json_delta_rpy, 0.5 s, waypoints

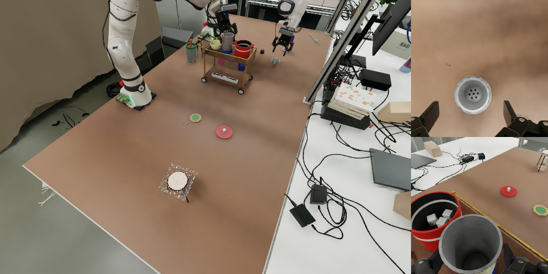R 398 -60 278, 55 -54 -64, -70 -71 -1, 81. L 666 317 94, -8 -33 -94, -97 24 0, 87. Camera 825 -1088 780, -30 52 -80, 87 49 -1

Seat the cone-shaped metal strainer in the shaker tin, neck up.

{"right": {"position": {"x": -0.1, "y": -0.9, "z": 0.2}, "rotation": {"roll": -0.2, "pitch": 0.1, "yaw": 0.0}, "grip": 0.91}, "left": {"position": {"x": -2.7, "y": -8.0, "z": -33.9}, "rotation": {"roll": 0.0, "pitch": 0.0, "yaw": -0.1}, "grip": 1.00}}
